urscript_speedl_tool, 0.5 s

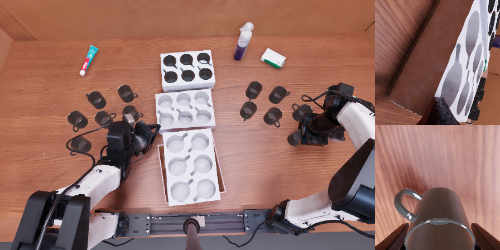R 405 742 220, -1 100 -1, -9 -1 -100, 51. L -106 729 247, 52 54 66, 34 -84 42, 0. Camera 795, 0 94 33, 100 0 0

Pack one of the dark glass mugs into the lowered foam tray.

speedl(in_tool([-0.028, -0.029, -0.120, 0.50, 0.16, -0.15]), a=5) # right
rq_move(150) # right
speedl(in_tool([0.001, 0.002, 0.000, -0.01, 0.00, -0.01]), a=5) # left
rq_move(255) # left
